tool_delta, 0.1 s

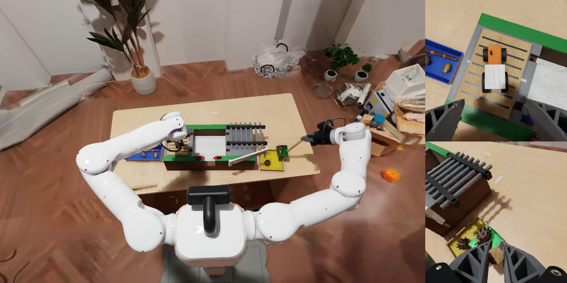R 431 1074 652, -62 68 39, 70 26 67, 12. L -195 1035 639, -12 93 35, 95 0 32, 62. Camera 1273, -2 86 52, 100 2 0

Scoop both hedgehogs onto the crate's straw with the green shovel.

R499494513495494497488 L500500500
